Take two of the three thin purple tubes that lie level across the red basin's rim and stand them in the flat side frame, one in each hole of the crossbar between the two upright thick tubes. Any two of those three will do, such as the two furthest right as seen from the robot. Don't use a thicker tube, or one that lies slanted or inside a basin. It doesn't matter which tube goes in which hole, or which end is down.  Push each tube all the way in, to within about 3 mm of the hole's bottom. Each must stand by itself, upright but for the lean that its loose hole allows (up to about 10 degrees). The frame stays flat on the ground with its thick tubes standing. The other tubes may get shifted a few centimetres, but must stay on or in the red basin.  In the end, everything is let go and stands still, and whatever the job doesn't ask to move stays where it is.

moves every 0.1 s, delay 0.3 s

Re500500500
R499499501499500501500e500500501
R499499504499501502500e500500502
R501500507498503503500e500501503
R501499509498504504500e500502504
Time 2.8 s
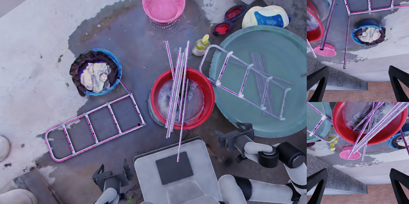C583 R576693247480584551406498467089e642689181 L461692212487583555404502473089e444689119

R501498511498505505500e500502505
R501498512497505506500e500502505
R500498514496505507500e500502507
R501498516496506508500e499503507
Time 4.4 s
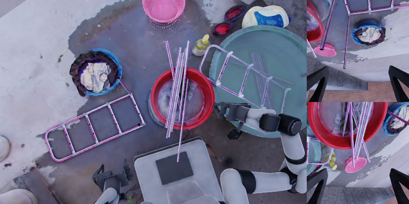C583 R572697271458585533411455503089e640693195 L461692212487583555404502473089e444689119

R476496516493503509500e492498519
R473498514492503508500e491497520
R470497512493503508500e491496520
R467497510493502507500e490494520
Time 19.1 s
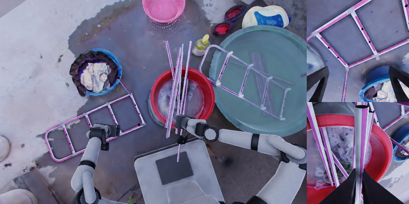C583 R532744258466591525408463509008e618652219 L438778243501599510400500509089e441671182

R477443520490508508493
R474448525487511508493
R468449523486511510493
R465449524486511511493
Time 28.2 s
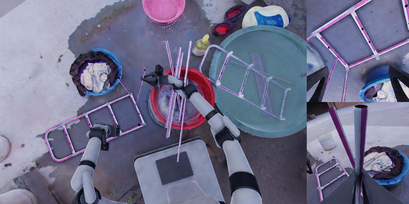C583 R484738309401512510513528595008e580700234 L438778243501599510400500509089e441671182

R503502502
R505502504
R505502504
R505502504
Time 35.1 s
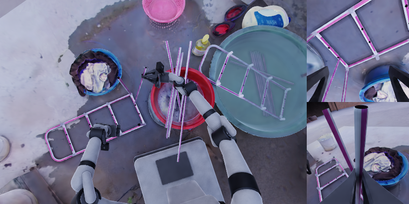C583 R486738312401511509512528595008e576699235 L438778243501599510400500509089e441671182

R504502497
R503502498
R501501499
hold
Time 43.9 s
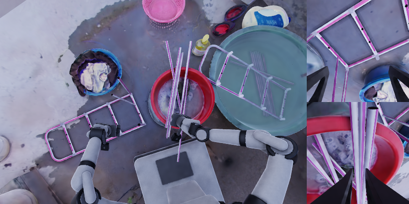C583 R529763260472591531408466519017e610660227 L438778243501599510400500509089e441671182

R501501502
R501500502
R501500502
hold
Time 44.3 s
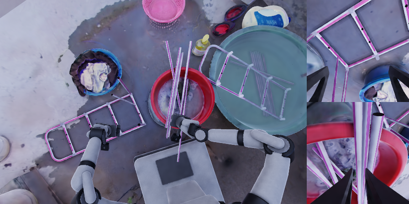C583 R529764260472591531408465519017e609662227 L438778243501599510400500509089e441671182

hold
R501503501500499500500
R500505501
R501504500
R499504497
R499505498
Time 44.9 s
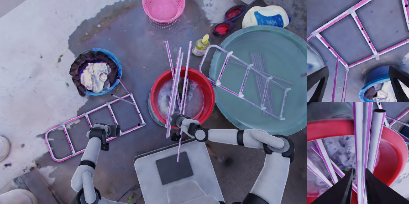C583 R530765261473591532408465519017e609662228 L438778243501599510400500509089e441671182

R499507498
R500506498
R500505498
R500505499
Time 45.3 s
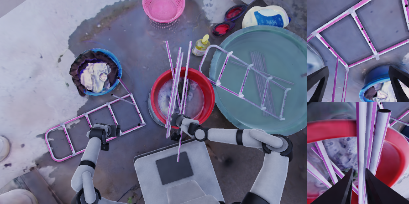C583 R530766261472591532408465519017e608663228 L438778243501599510400500509089e441671182

R500505498
R500504498
R500504498
R500505499
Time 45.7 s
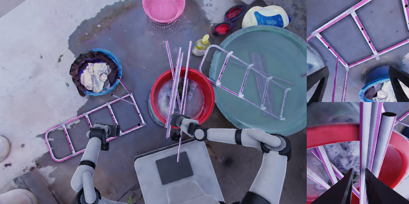C583 R529768261472591532408465519017e608664228 L438778243501599510400500509089e441671182

R500500500
hold
hold
R501498500
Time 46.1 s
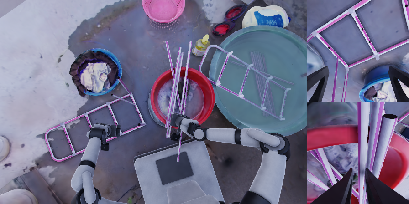C583 R529768261472591532408465518017e608665228 L438778243501599510400500509089e441671182

hold
R501499499
R503499499
R505500498
R506500497
R505501496
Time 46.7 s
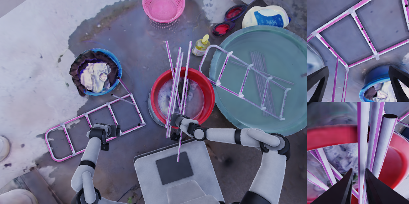C583 R530768261472591532408465519017e608665228 L438778243501599510400500509089e441671182

R504501496
R503501497
R502502497
R500502497
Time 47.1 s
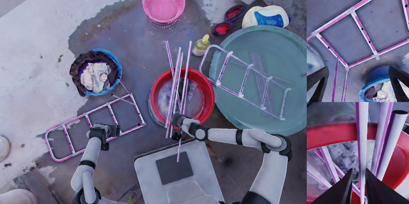C583 R532769261472591532408465519018e609664228 L438778243501599510400500509089e441671182

R500503497
R500503497
R501504498
R501503499
R501502498
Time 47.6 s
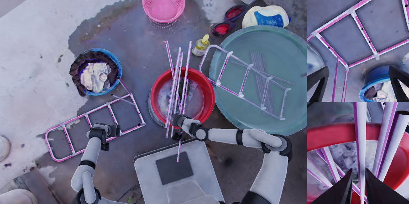C583 R532769260472591532408465519018e609665228 L438778243501599510400500509089e441671182

R500501498
R500501498
R500501498
R500501498
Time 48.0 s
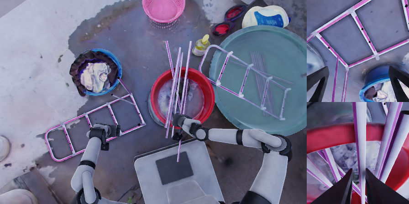C583 R532770260472591532408465519018e609665228 L438778243501599510400500509089e441671182

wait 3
R498500500501498500482
R496500500501496500482
R498501500500497500493
R500500501500499500493
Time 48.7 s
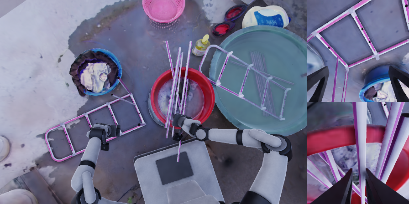C583 R532770260472590532408465517008e609665228 L438778243501599510400500509089e441671182

R500490501500499500493
R500480502
R499458503499497501493
R500442505498496501493
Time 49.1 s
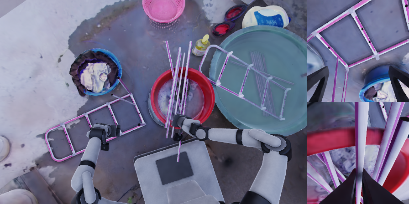C583 R531770259470591530408465514007e610663227 L438778243501599510400500509089e441671182

R499432509499497501493
R498429511500497502493
R496433509497499503493
R495436510495502504493
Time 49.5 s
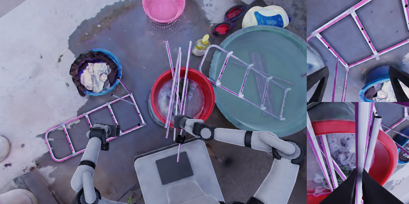C583 R531751259467591525407464509007e613652222 L438778243501599510400500509089e441671182

R490440512492506507493
R487445512489509508493
R486449515486512509493
R486450517485514509493
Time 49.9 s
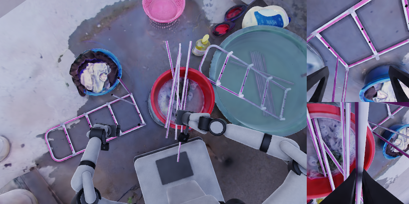C583 R528725261461590517410458514007e617642216 L438778243501599510400500509089e441671182

R484451517485514510493
R483451516485513510493
R482451515484513510493
R482451515484514510493
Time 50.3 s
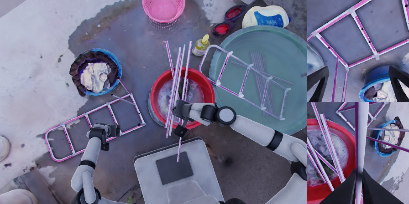C583 R522706267450587505421453539007e617639215 L438778243501599510400500509089e441671182

R482454515484514510493
R482455514484513511493
R481462513483512511493
R481468513483511511493
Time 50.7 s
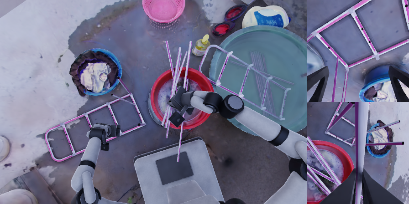C583 R515687273438578497439454564007e614638217 L438778243501599510400500509089e441671182

R481476512483510512493
R481480512482510512493
R481481513482510512493
R481480514483511513493
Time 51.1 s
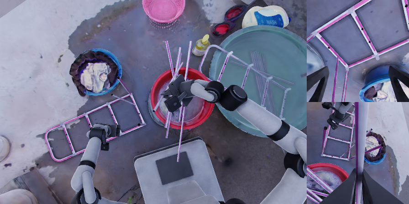C583 R507673278425565491458462583007e611639221 L438778243501599510400500509089e441671182

R480479513483511514493
R481480513482511513493
R482483513482510513493
R482485512483510513493
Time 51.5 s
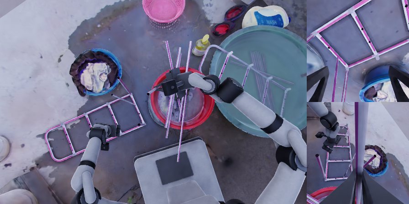C583 R500666284413548490477479595007e607642225 L438778243501599510400500509089e441671182

R485501511483510513493
R487515509483510513493
R492536507483509512493
R493548503484508512493
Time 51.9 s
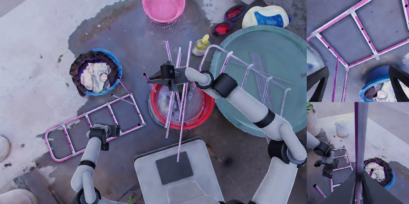C583 R493662289404529495494500600007e605648229 L438778243501599510400500509089e441671182

R495559501486506509493
R497566500489505507493
R497564499494503505493
R498564499496501502493
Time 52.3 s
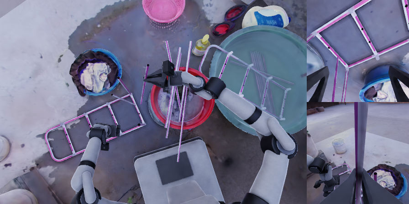C583 R491680293401513503505520598007e605660232 L438778243501599510400500509089e441671182

R499564500
R498564499
R497563497
R497562496
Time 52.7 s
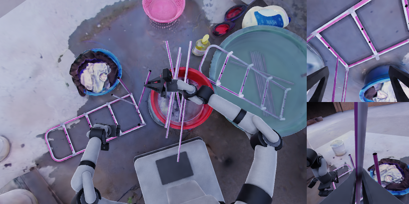C583 R491706293401510506509526596007e603676233 L438778243501599510400500509089e441671182

R497552496
R497542497
R496525499
R497511502
